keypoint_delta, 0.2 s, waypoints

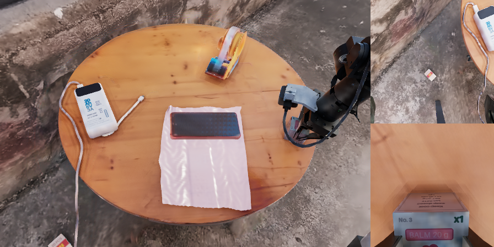R 298 504 355, -24 97 8, 37 1 93, 37. L -403 211 227, -3 88 47, 100 0 7, 98. Camera 529, 4 81 59, 100 -5 0

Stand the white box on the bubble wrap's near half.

R458465475514501548494500476 L500500500
